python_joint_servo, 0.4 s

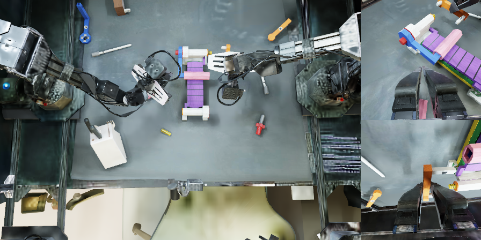R joints -1 5 28 -27 59 -70, 92 -127 77, 39 1 -92, 7 100 4, 11. L joints -16 7 45 90 43 -134, 47 71 66, 54 -61 -58, -73 -68 3, 0. Camera -291 28 1039, 18 1 -98, -1 -100 -1
right.servo_j([-0.016, 0.083, 0.482, -0.471, 1.025, -1.230])
right.gripper.move(0.011)
left.servo_j([-0.277, 0.130, 0.782, 1.571, 0.755, -2.343])
left.gripper.move(0.000)

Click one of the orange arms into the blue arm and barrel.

right.servo_j([0.020, 0.138, 0.454, -0.495, 1.046, -1.236])
right.gripper.move(0.000)
